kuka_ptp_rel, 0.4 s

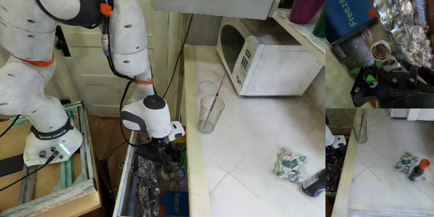R joints -21 30 -1 -150 22 188 -85, 374 -205 -166, 8 -10 -99, -65 75 -13, 84. Camera 211 -565 555, 27 66 -70, 92 -38 0

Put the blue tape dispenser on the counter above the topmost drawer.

PTP_REL {A1 0.00, A2 0.05, A3 0.18, A4 0.14, A5 0.90, A6 -0.04, A7 -0.71}
GRIP(84.4)
